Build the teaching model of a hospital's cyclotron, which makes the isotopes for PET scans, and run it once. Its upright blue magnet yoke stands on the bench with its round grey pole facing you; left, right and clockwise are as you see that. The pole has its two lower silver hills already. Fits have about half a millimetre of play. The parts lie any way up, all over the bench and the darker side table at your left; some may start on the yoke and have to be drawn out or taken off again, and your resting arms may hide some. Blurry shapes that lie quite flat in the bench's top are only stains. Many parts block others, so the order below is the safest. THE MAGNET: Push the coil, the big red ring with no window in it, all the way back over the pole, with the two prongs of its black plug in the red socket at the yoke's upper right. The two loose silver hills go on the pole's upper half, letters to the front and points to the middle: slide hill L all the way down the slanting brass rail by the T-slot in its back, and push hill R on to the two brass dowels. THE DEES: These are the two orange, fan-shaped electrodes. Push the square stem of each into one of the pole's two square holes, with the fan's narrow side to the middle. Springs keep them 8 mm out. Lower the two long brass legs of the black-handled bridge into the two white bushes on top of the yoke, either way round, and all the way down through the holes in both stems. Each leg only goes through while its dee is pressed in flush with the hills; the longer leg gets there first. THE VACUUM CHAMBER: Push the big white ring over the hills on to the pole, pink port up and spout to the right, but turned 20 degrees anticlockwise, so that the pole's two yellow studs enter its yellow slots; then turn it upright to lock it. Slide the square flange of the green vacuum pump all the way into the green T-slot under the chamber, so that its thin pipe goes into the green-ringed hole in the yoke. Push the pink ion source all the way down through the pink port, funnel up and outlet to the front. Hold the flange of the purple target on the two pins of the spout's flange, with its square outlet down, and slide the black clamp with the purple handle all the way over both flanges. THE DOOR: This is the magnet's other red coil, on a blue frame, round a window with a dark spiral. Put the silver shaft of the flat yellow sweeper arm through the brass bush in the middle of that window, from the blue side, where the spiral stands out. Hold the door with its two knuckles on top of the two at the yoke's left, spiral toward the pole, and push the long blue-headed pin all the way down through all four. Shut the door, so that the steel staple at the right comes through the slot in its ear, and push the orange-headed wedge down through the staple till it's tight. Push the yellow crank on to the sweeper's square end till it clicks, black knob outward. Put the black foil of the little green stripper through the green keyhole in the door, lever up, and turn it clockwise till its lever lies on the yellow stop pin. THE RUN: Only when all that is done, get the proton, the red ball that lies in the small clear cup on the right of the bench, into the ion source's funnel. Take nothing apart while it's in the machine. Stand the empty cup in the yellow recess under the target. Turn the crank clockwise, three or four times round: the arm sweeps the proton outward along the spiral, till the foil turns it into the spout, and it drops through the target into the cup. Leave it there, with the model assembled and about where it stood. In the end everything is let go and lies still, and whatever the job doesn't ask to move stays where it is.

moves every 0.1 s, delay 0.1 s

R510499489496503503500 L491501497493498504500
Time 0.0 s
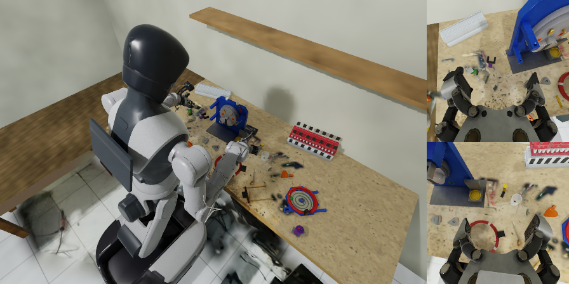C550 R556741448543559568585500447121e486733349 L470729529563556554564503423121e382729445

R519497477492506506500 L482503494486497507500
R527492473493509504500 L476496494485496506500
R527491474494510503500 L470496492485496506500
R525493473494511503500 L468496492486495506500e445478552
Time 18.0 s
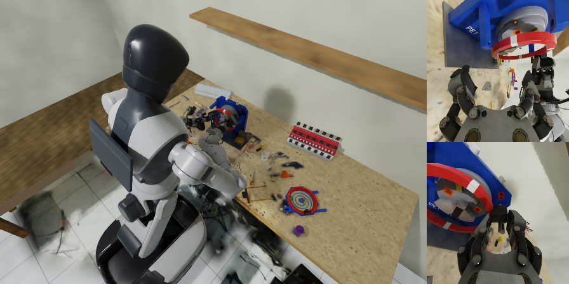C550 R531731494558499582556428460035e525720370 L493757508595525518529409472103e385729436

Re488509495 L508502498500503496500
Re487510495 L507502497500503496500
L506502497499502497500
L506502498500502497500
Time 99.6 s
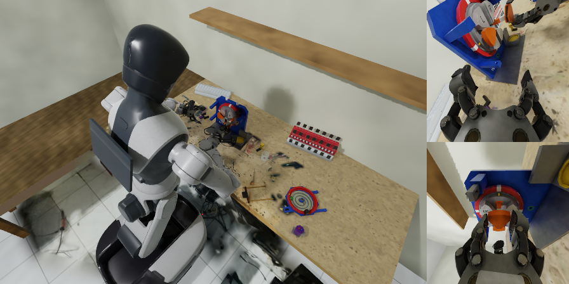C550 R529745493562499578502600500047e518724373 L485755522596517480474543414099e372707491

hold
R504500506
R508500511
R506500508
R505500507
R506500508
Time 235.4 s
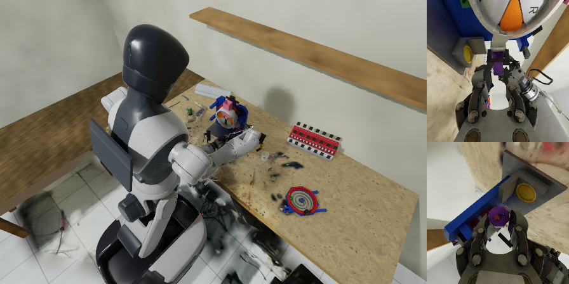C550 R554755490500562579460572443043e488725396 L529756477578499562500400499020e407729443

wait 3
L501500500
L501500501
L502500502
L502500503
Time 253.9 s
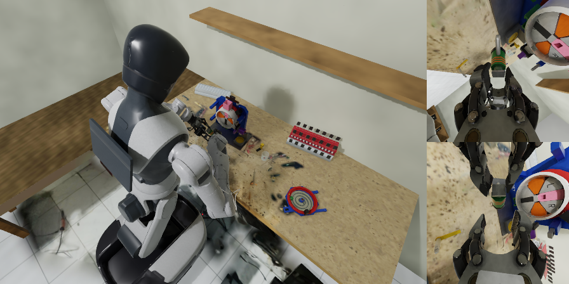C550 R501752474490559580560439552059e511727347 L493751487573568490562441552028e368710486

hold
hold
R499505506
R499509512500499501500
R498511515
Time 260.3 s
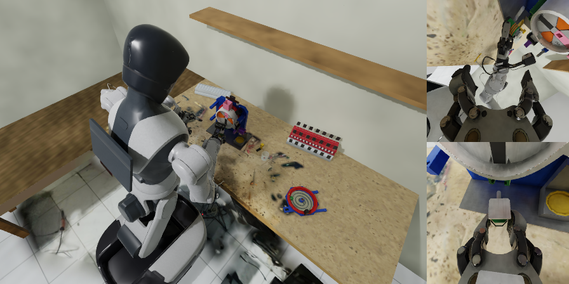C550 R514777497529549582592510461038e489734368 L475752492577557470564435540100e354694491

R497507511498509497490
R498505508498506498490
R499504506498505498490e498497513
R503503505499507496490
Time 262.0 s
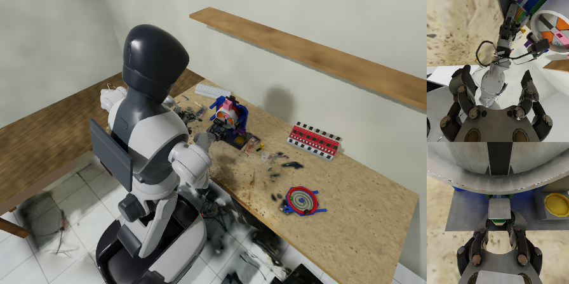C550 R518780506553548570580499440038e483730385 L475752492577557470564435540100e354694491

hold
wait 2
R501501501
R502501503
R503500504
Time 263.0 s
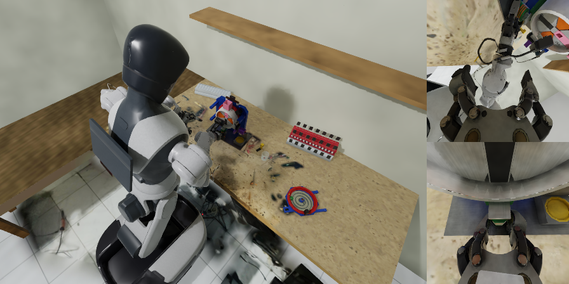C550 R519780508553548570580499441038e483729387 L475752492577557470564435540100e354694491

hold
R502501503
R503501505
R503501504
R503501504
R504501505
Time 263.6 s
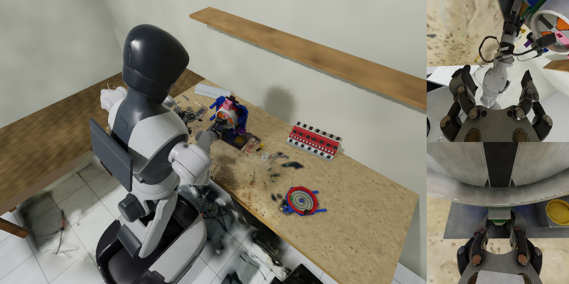C550 R520780509553548570580499441038e484729389 L475752492577557470564435540100e354694491

R503501504
Re507499501
Re506500499
hold
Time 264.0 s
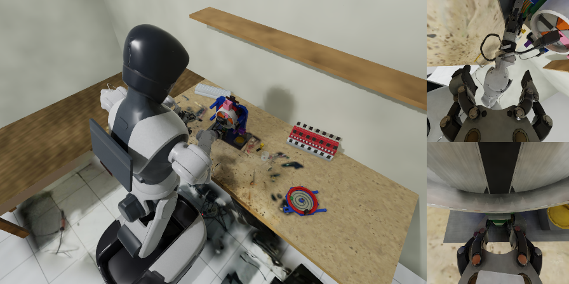C550 R521780511553548570580499440038e485728391 L475752492577557470564435540100e354694491

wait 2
R500501500
R502501501
R502501502
R502500503
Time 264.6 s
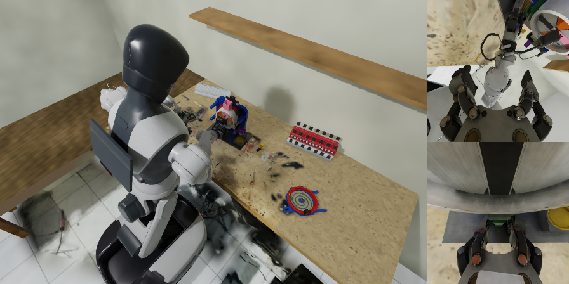C550 R522780511553548570580498441037e486728391 L475752492577557470564435540100e354694491

R502500503
R502501503
hold
Re506499500
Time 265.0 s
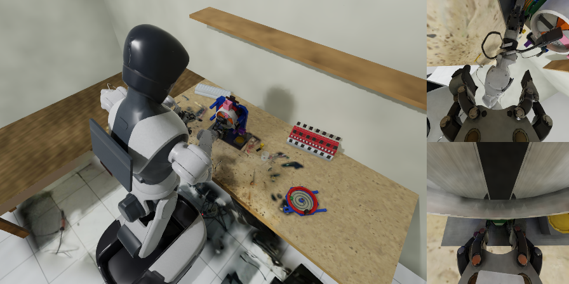C550 R523780512553548570580498441037e487727392 L475752492577557470564435540100e354694491

Re506500500
hold
hold
hold
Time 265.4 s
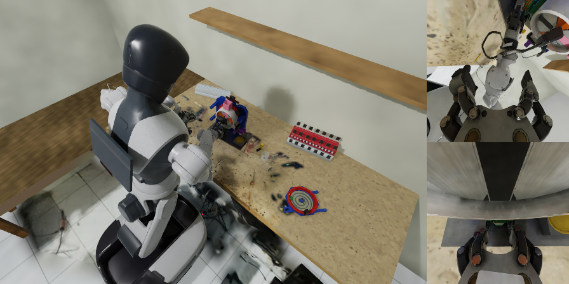C550 R523780512553548570580498441037e488727392 L475752492577557470564435540100e354694491

R501500501
R502500502
R502501503
R502501503
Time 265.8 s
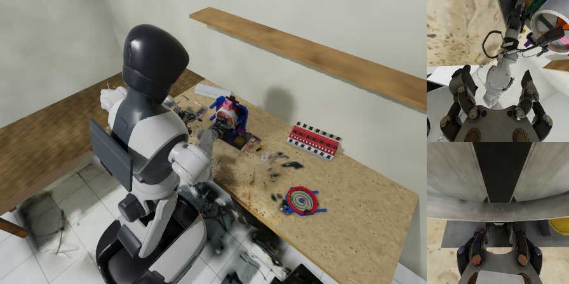C550 R523780513553548570580498441037e488727393 L475752492577557470564435540100e354694491

R501501502
hold
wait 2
R500501500499500500514
R500501500499500500511
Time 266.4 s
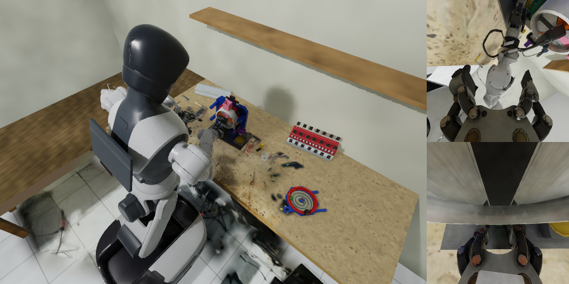C550 R523780514553548570580498440038e488726394 L475752492577557470564435540100e354694491

R500500501499499500509
R501499501
R502499500
hold
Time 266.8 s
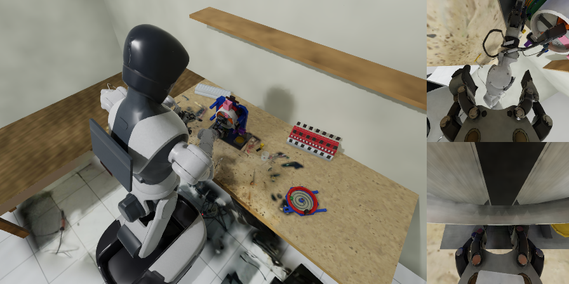C550 R523780514552549570581498441047e488726393 L475752492577557470564435540100e354694491

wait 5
R491495489 L495504509498496501494
R482492477 L491509517496491503494
R477493473 L489511520496490504500
R485494468499503502500 L488509518496490503489
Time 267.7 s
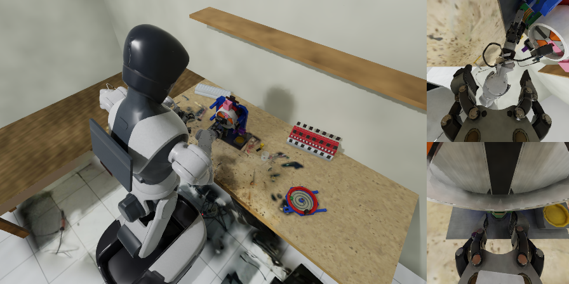C550 R519777508553549570581498441047e488729387 L473754496577558474563438547095e353693491

R493492465499505503500 L487508520496489503490
R497493468499505503500 L487508518496490504494
R504494468498505503500 L487507518496489504492
R510493467498505503500e493505474 L486506519496489503493
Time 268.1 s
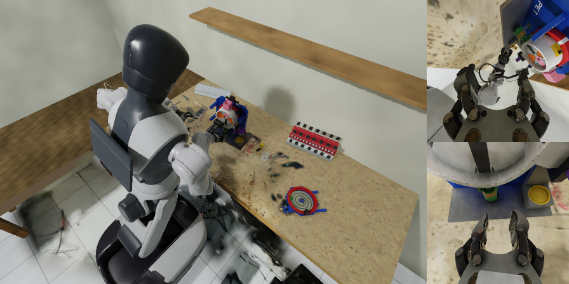C550 R517774496555552565577500436047e487733376 L468757504578560482557444560084e350691490

R513493468499505503500e490504475 L486506517496490503495
R515496467499506504500 L485506518496489504500
R518495467498505503500 L485506519495488504500
R519494469498505502500 L486505518496489503500e494499494
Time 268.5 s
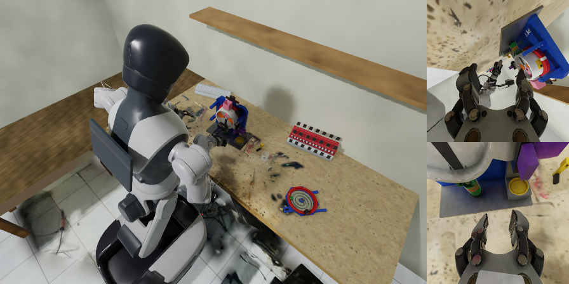C550 R522771483556557560572502431047e485734366 L462759511577563491549451572078e347689489

R521494469499505501500e491501480 L486505518496489503490e494500494
R521495469499505502500e487500480 L485506518495489504490
R519498469499506504500 L485506517495490504494
R521496471499505502500 L485505518496489503493
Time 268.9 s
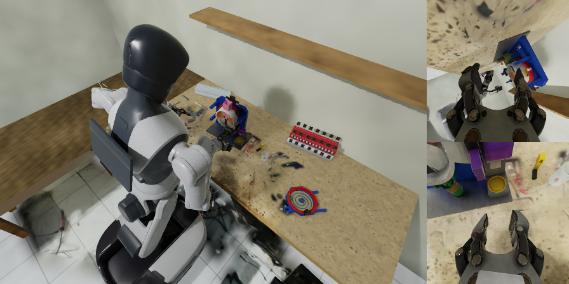C550 R530769471558559555567503426047e484734358 L457761518574567498539459583069e345688487

R523496469498505502500 L484505519496488504493
R522496470498504502500e496499485 L484505517495489504500
R523495471499504502500e494498486 L485504518496490503500
R523497470499505503500 L484505519496489504500
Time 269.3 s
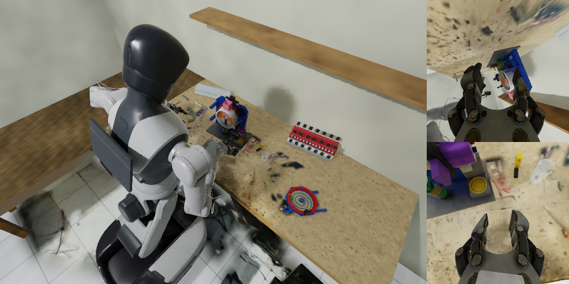C550 R539767460560562551563503422047e485734351 L451763525571571505527467590062e344686487

R523496472498505502500 L484504518495489504500
R524496472498505502500 L485503518495489503490
R524496471499504502500 L484504519496489503490
R524496471499504501500 L484504517496489504494
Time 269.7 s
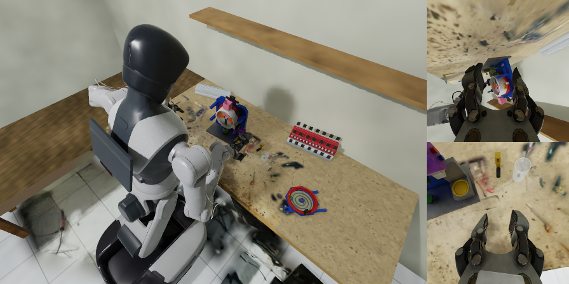C550 R548765449560566546557505418047e486733346 L444764532566575511513475596056e343684487

R524497471498505502500 L483504517495489504492
R525497471498505502500 L483503518495489503493
R526496473498504501500 L483503518496489504500e500504498
R525497472498504502496 L484503518496489504500e500505498
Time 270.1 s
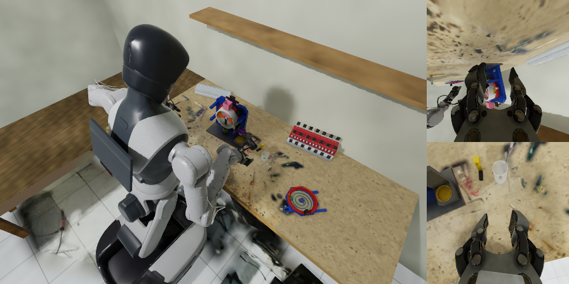C550 R558764439560569541552505415047e489731341 L437766539559579515499482598046e343683487

R526496472499504502500 L485503517495489503500
R526496472499504501500 L484503517495489503500
R526498472498505502500 L485501518496489503491
R526498472498505502500 L484502518496489504491
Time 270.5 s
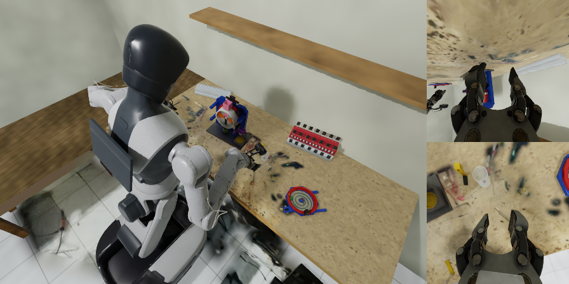C550 R567762428560571537548505412044e492730338 L431767545552584518484489598044e343684487

R527498473498504501500 L485501517495490503494
R527499472498505502500 L485501517495490503500
R527499471498505502500 L483501517495489504500
R527498473498504502500 L484501516496489503500
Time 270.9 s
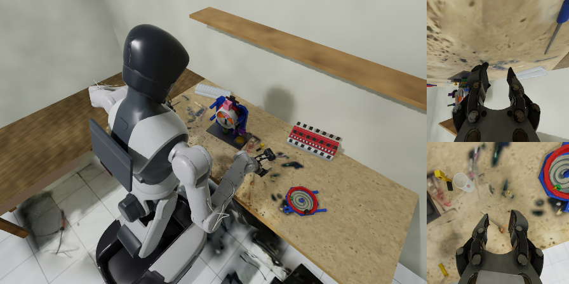C550 R577762418559574532542505409044e495728335 L424768551544588518470495595037e344685488

R527499473498505502500 L484501517496490503500
R529499473498505502500 L483501516495490504500
R528500474498505502500 L484500516495490504500
R528500474498505502500 L484501515495490504500
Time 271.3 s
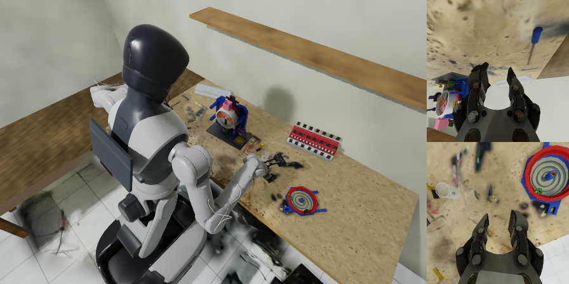C550 R588761408558577526537504407044e500727334 L416769558536592518456500590037e346686489

R528501474499505502500 L483502515495489504500
R528500474499505502500 L484502515496490504500
R528501474498505502500 L483502514496491504500
R530502474498505502500 L482502514495490505500
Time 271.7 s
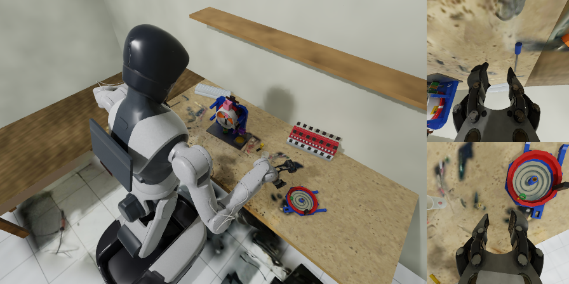C550 R599762399557579521531504405044e505725334 L409770563527595515444502583037e349688491

R528503475498505502500 L483502513495490505500e514510505
R528505476498506503500e520491499 L486506512495492506500
R528506477498506503500e521490501 L487510511495494507500
R528505478498505502500 L490510510496495507500
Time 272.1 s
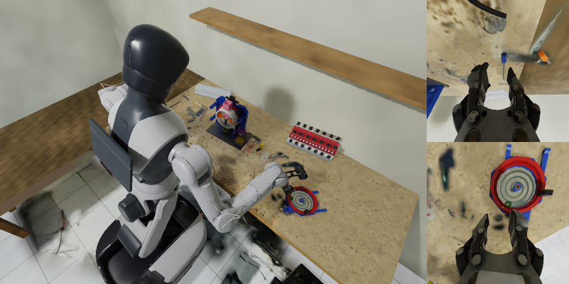C550 R610763390555582515524502403044e512723335 L401772568516598510434503575037e355692493

R517504487499503501500 L495506507498496504500
R514506491499503501500 L500502503
R513509493499503502500
R512509493499503502500
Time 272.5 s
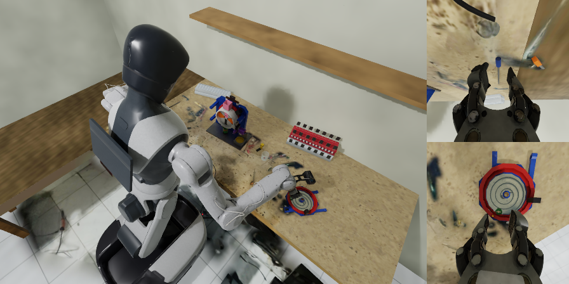C550 R617766385554583511519501402044e517721336 L399774570511599508431502572037e360693496

R511507494499503501500
R509506495
R507506496499502501500
R505505497
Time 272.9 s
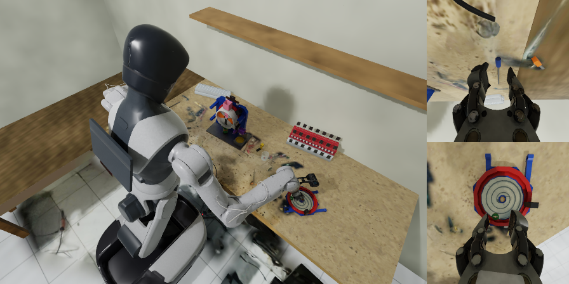C550 R621769383553584509516501401044e520720339 L399774570511599508431501572037e360693496

R506504497500501501500 Le499494503
R506505496500502501500 Le498494503
R505505496 L499499501
R503503498
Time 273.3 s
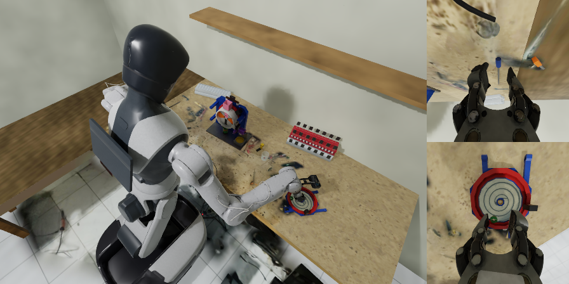C550 R623770382552585508514501401044e521719340 L399774570510599508431501572037e359692496

R501502499
hold
hold
hold
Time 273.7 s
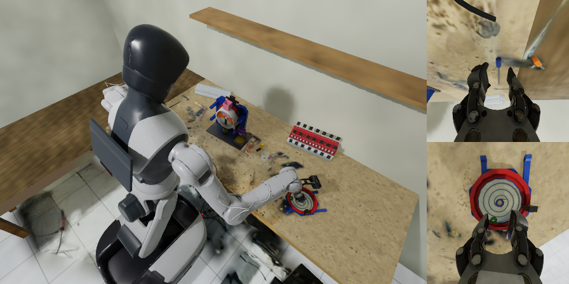C550 R624770382552585508513501401044e522719341 L399774570510599508431501572037e359692496

hold
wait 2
R504507500
R508514500
R504511501
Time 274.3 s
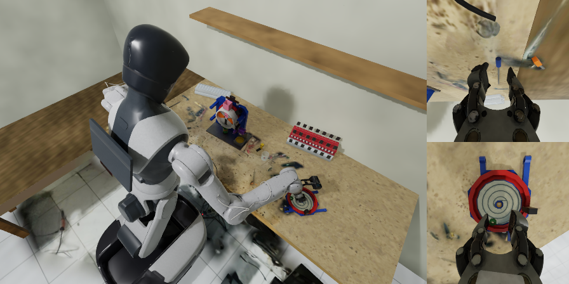C550 R625772381552585507513500401044e522719342 L399774570511599508431501572037e359692496

R503510501
R506511501499500501500
R505513501
R503506502
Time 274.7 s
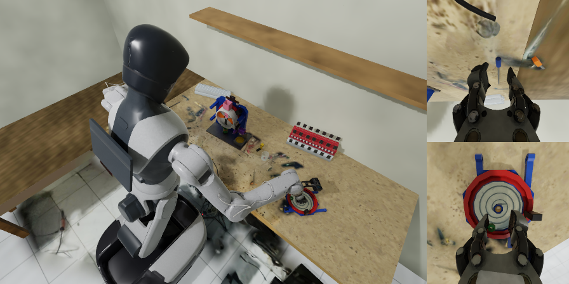C550 R627777381551586506513499401044e524719344 L399774570511599508431501572037e359692496

R502505502
R503506501
R502507501
R502506501
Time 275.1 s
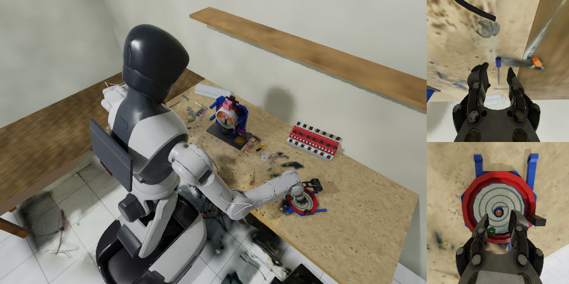C550 R629779382551586506513499401044e525718346 L399774570511599508431501572037e359692496

R503506502
R503506501
R501504501500500500460
R499501501500500500460
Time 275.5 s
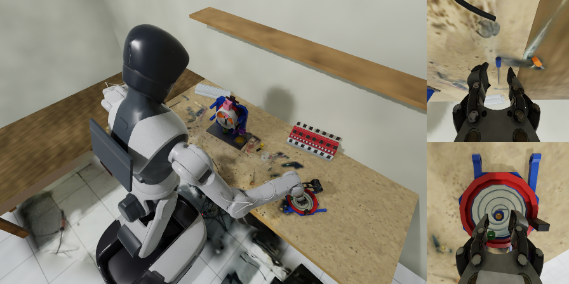C550 R630781382551586506513499401037e526718348 L399774570511599508431501572037e359692496

R499500501501500500470
R499500501501500500479
R499500501500500500479
R499500501500500500479
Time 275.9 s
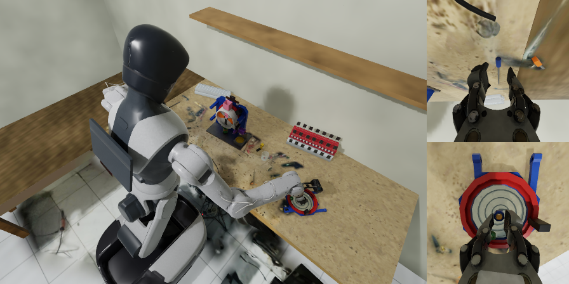C550 R630781382551586506513499401022e526718348 L399774570511599508431501572037e360692496

R500500501
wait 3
L500508501
L501516501
L502513499
L502511500
L502512502
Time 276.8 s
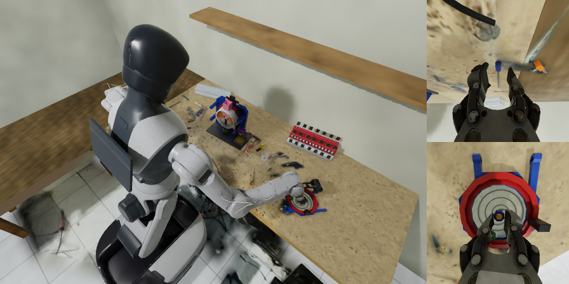C550 R630781382551586506513499401022e526718348 L399779571511599508430501572037e362694496

L502514499
L501508499
L501506500
L502506501
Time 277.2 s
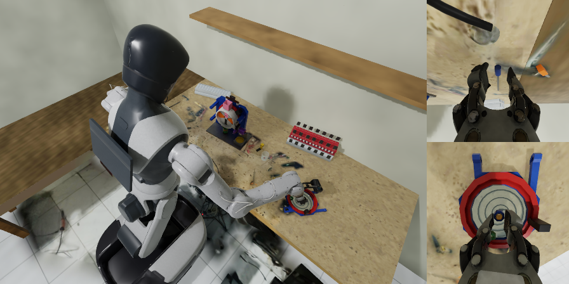C550 R630781382551586507513499401022e526718348 L399783571510599508430501572037e364696497

L502508500
L501508500
L501508499
L502506499
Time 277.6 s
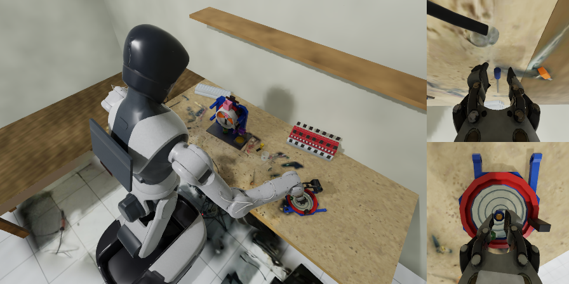C550 R630781382551586507513499401022e526718348 L400785571511599508430501572037e366697497

L501503499500501500463
L501501500500501500463
L500501500500501501477
L500501499500501501485
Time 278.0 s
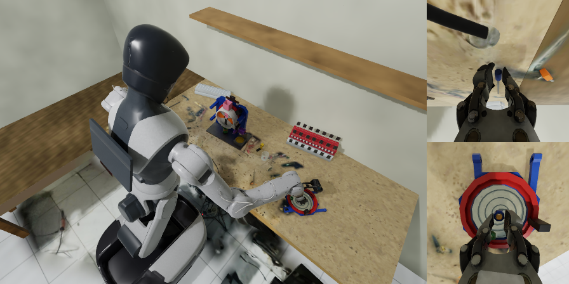C550 R630781382551586507513499401022e526718348 L400786571511599509431501572015e366697497

L501501499500501500485
L500501499500500500485
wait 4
L500486499
L500471499
L500462503
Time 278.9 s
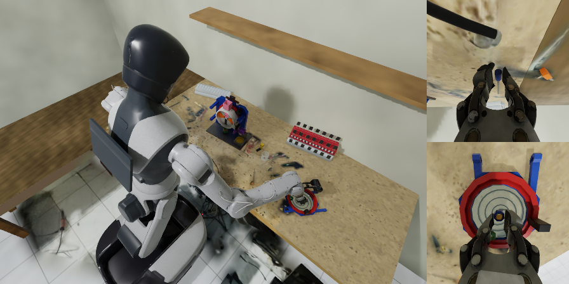C550 R630781382551586507513499401022e526718348 L400783570510599508431501572015e364696497

L502468503507505501490
L504475502512510502490
L508478497514513504490
L510478496514513504490
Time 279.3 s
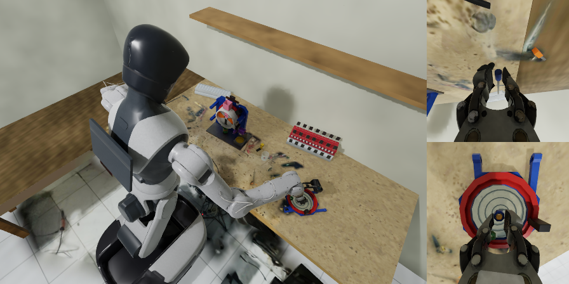C550 R630781382551586507513499401022e526718348 L401771571509598519437491577015e356690495

L515478494514514504490
L515478494514513504490
L518478492514513504490
L519477492514513504490
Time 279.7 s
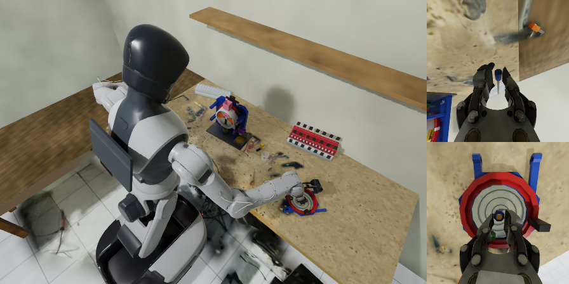C550 R630781382551586507513499401022e526718348 L407763569508592537454470584015e348683493

L521477491513514504490e492490497
L521477491514513505490e494492497
L523477491514513504490
L524477490513514504490
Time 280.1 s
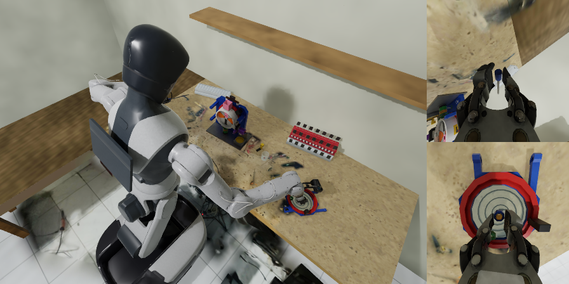C550 R630781382551586507513499401022e526718348 L415754565511584554472450582015e345678492

L524477490513513504490
L524476490513513504490
L525476490513513504490
L525475491514513504490
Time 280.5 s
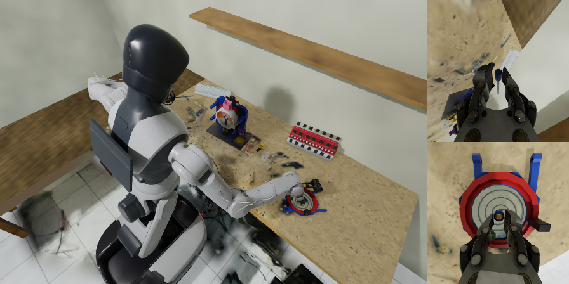C550 R630781382551586507513499401022e526718348 L425745561517573566492434575015e344676492

L526475491514513503490
L526475490513513503490
R500485500 L522478491511512503490
R500470500 L519481493510510503490
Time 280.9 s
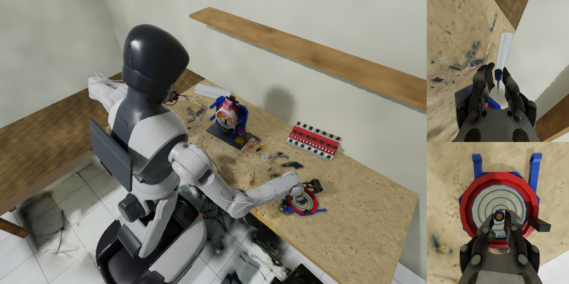C550 R629781382551586507513500401022e526718347 L434735557527560575508421560015e344676493

R504461499 L517483494509509503490
R496463501496495494490 L521480492510510503490
R486468505491490491490 L524477491513512503490
R476477510491488491490 L524477490512512503490
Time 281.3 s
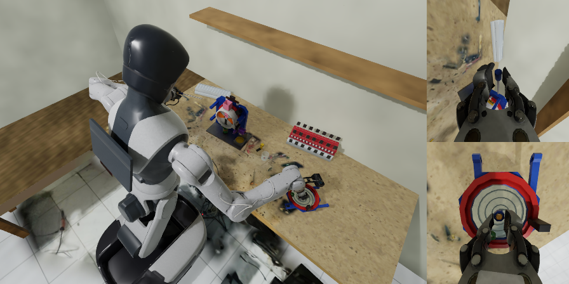C550 R627769383553584506518495402022e525718343 L442728554536550579521413545015e345676493

R474483512492489491490 L520481491510511503490
R477487510494491492490 L516483494509509502490
R481490510496493494490 L512487495507507502490
R486491508496495494490 L510489496505505501490
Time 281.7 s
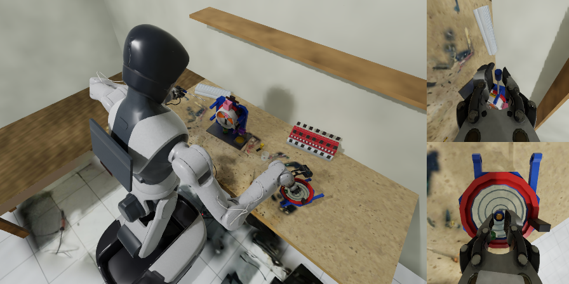C550 R617763388561579506531484406022e518719334 L449721551545540580530409529015e345676493

R489493507497496495490e496497488 L508491498504504501490
R491494506498496496490e497496490 L507492498504503501490
R494493503498497497490 L506493498503503500490
R495493503499498497490 L505494498502502500490
